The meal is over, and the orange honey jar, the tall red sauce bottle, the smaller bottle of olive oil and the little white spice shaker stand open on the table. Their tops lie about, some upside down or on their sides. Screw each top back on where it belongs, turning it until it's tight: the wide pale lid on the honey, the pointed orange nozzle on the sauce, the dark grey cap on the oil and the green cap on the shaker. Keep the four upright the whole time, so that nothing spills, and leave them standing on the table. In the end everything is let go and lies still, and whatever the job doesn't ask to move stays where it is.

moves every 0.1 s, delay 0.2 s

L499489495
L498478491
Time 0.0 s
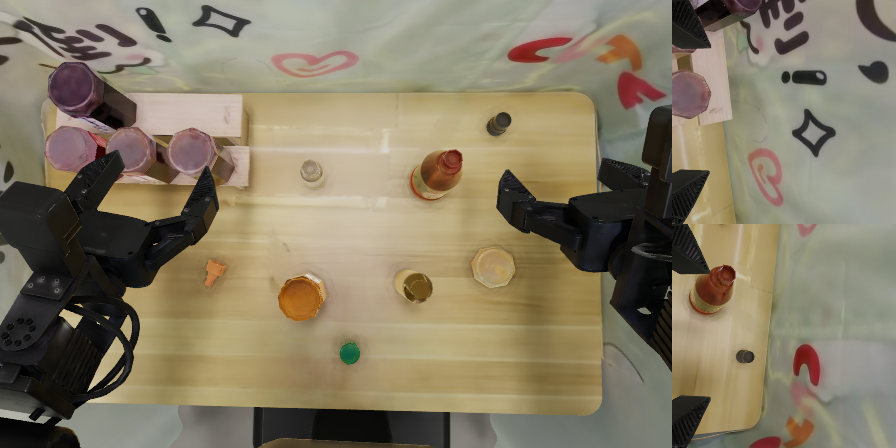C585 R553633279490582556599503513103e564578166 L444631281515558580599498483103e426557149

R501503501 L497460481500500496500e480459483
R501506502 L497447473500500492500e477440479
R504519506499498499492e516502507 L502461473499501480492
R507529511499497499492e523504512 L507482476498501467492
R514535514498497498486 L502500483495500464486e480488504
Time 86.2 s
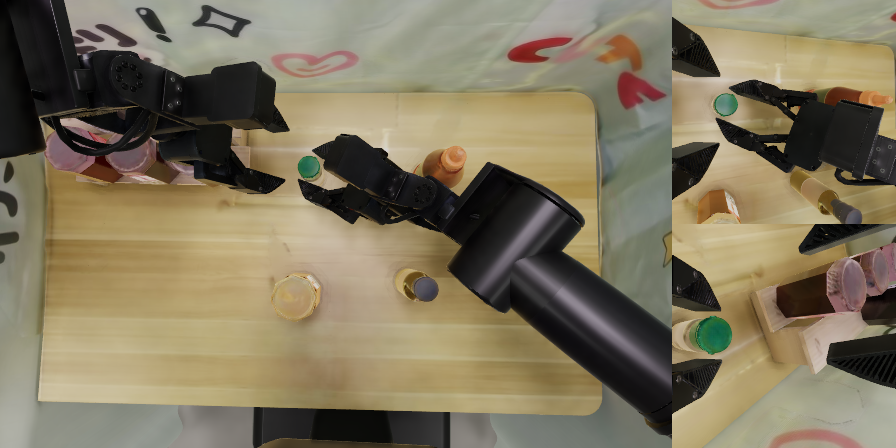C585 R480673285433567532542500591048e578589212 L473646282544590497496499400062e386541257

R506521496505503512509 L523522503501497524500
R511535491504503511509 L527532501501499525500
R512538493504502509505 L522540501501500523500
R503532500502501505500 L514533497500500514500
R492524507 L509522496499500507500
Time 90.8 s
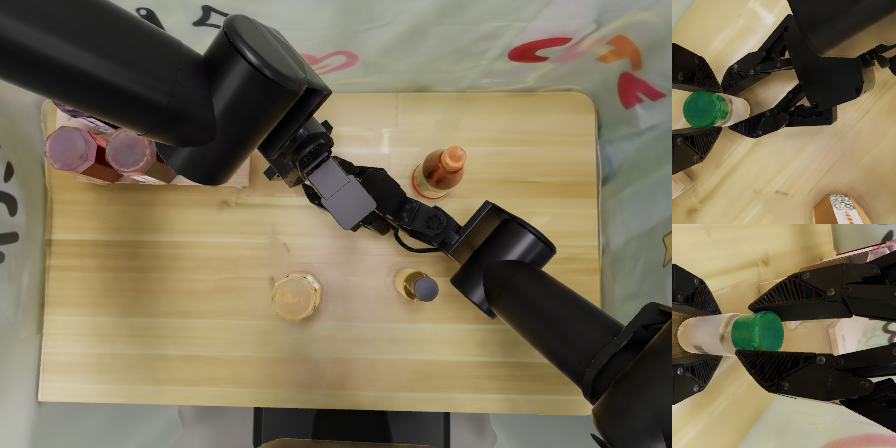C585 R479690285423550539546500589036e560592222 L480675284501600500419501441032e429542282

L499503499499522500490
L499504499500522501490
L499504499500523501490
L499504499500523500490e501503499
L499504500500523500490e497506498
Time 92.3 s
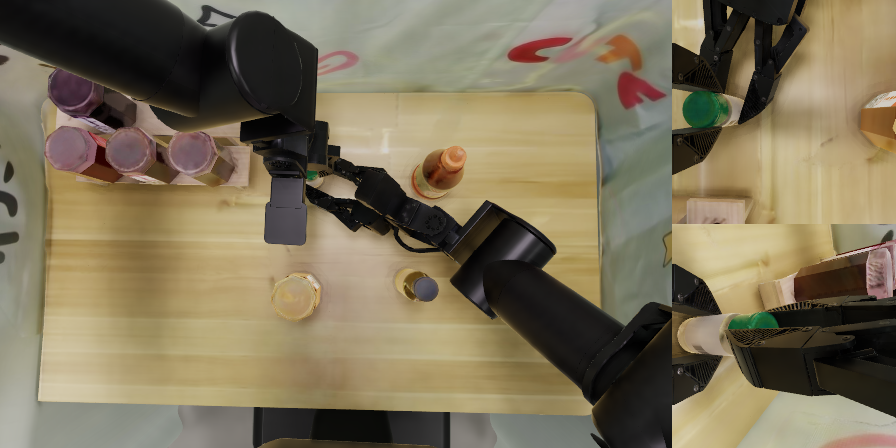C585 R479691285423550540546500589036e560592222 L480676285501600499400501503032e433539284

L500500500500518500490
L500500500500522500490e503502500
L500500500500522500490e499505499
L500501500500520500490
L500501500500521500490
L500501500500521500490e503503499
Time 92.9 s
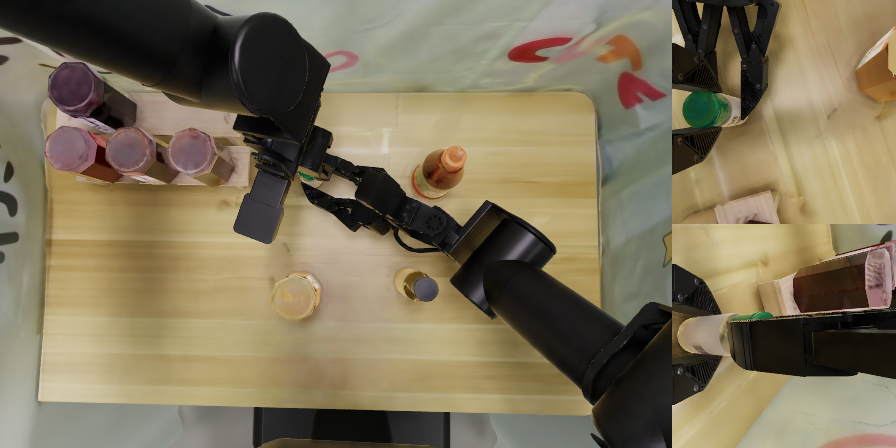C585 R479690285423550540546500589036e560592222 L480676284501600499408501539032e435539284

L500500500500521500490e499506498
L500501500500520500490
L500501500500521500490
L500500500500500500490
L500500500500500500490
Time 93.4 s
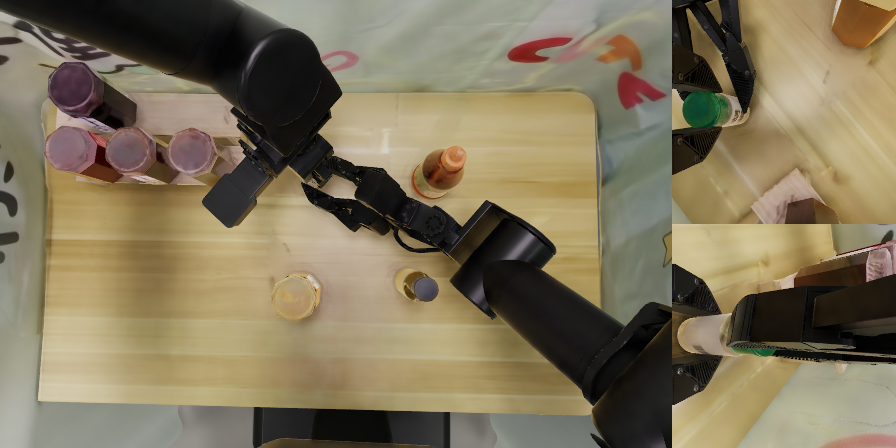C585 R479690285423550540546500589036e560592222 L480676284501600499430502571032e438539284

L500501500500504499490
L500500500500503500490
hold
hold
L500500500500508501490
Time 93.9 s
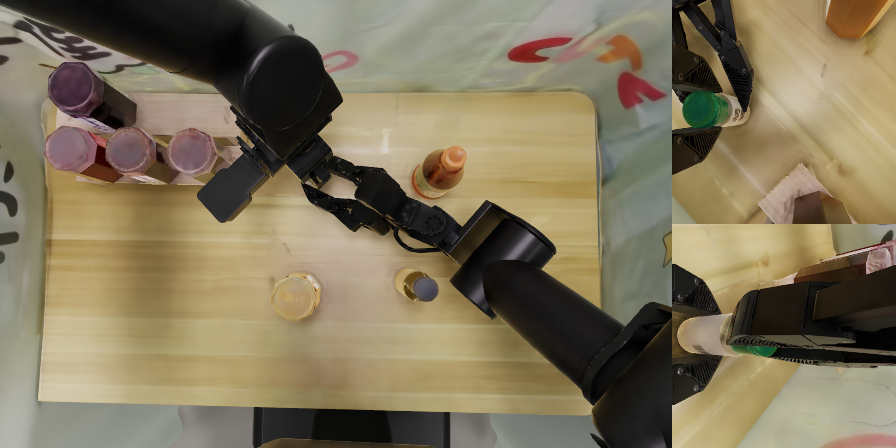C585 R479690285423550540546500589036e560592222 L480676285501600499430502571032e439539284

L500500500501515502490
L500500500501517501490e502505499
L500500500501517500490e496507498
L500501499500508500490
hold
hold
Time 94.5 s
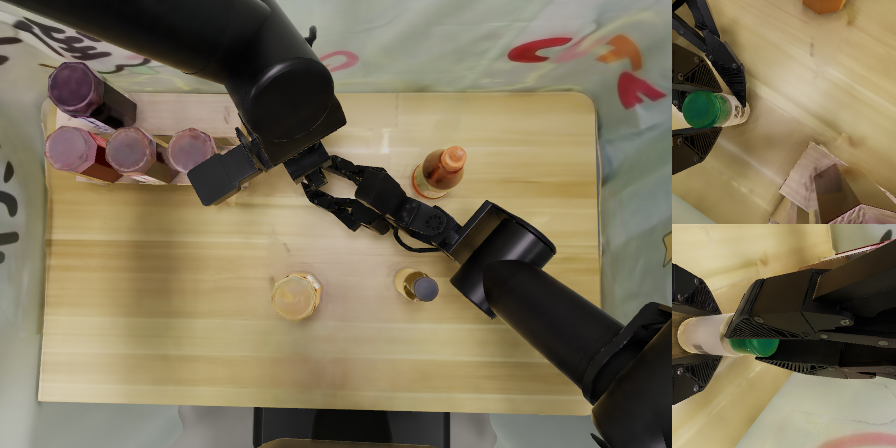C585 R479690285423550540546500589036e560592222 L480676285500600500450500586032e441539284

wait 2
R501500499500500500516 L500501499500500500516
R501500499500500500516 L500500500500500500516
R501499500500500500515 L500500500500500500514
R503502499500500499506 L500499501500500500506e488510497
R505496497 L499491504e482506498
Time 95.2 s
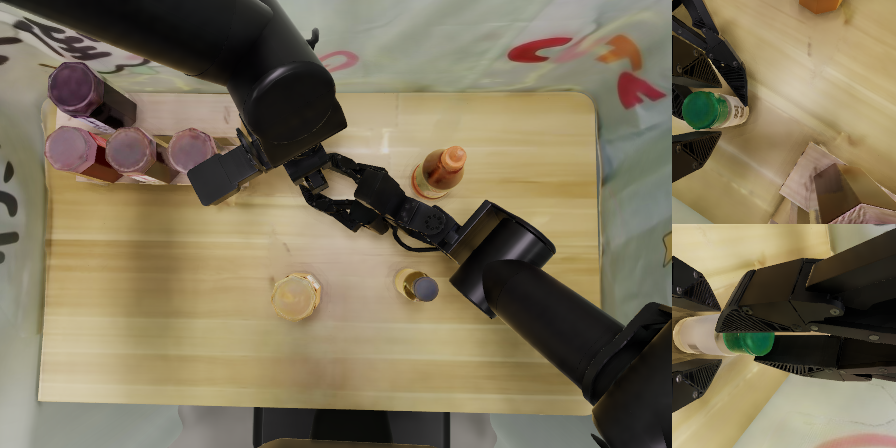C585 R478689286422549540546500589050e562592221 L480676284500600499450500586046e439539284

R507490496 L499485505
R512470492 L496464512
R517455491e563486473 L492445520501501500500
R520458489500498489512e562481481 L494442527501508499500e477462505
R519471485500494479512 L496448525499514498500e483467502
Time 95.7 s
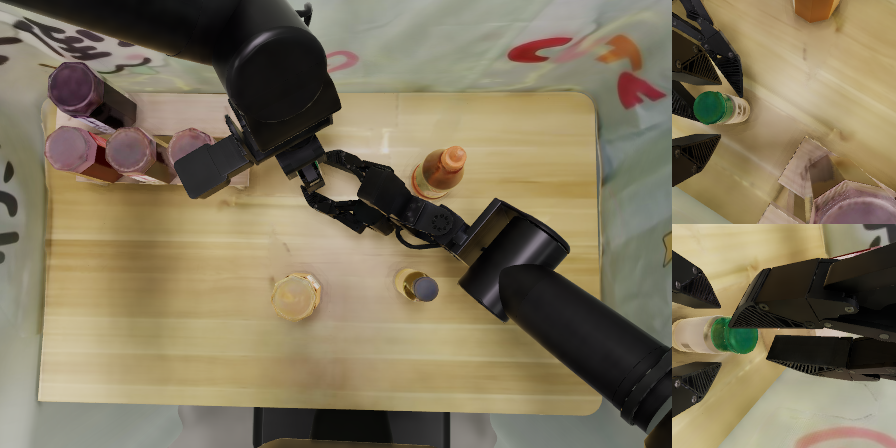C585 R482678285423550540546500589051e574590216 L477664286499600498451502587047e434535285

R512484488500494479512 L502467517498516497500
R512500491499494479506 L504481513498518497500
R509506495498496484500 L504490507498515498500
R506503499498499490500 L502492505498510499500
R503503499498500495500 L501495503499505499500e497499500
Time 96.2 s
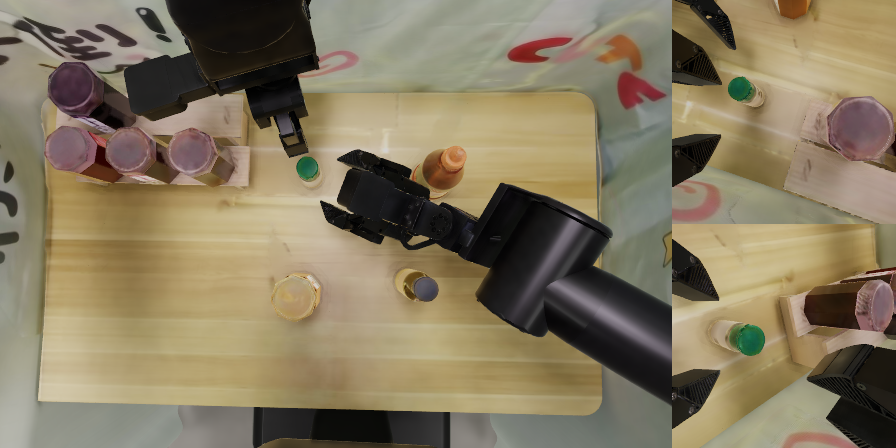C585 R490673279443575533535486593065e589585214 L477649294502600494477507597047e429523286

L500498503e496502499
R502501500
R502502500
R502502499
R502502499
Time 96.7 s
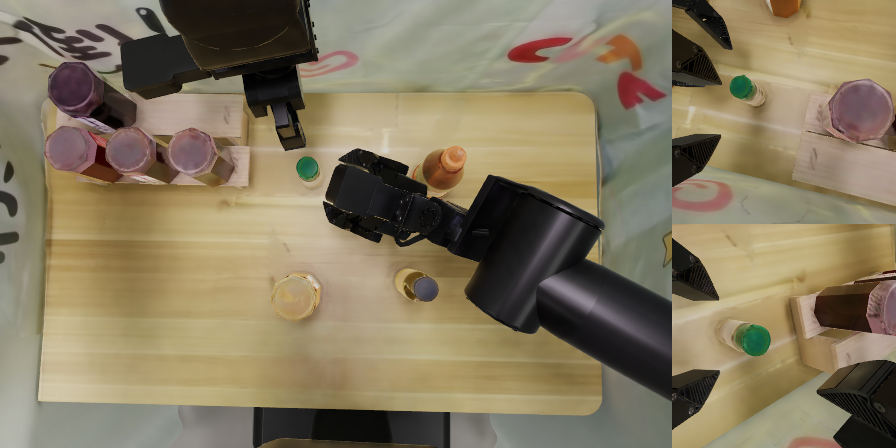C585 R490674279445578532535486593065e588585215 L477648295502600493482508598047e430522286

R502502499
R502502499
R502502500
R502502500
hold
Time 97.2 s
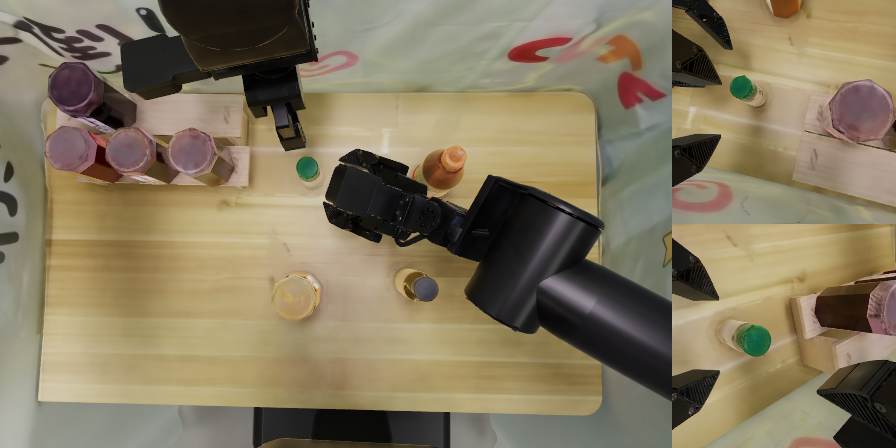C585 R490674279446578532535486593065e588585215 L477648294502600493482508598047e429522286

hold
hold
hold
hold
hold
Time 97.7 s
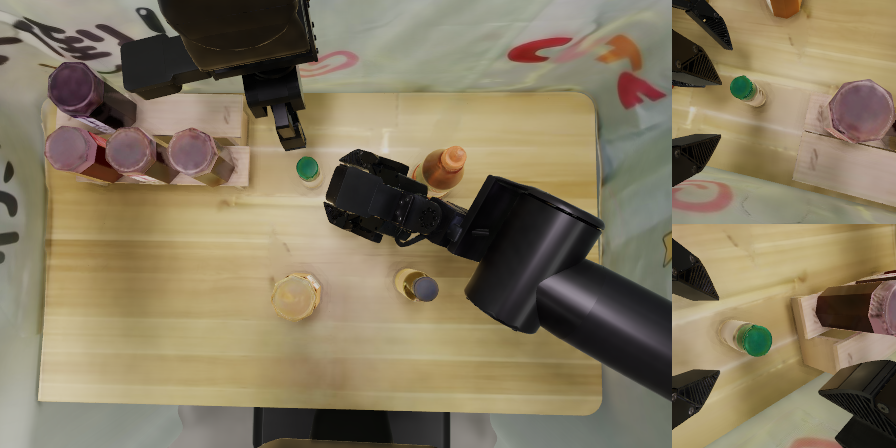C585 R491674279446578532535486593065e588585215 L477648294502600493482508598047e429522286

hold
hold
hold
hold
hold
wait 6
done
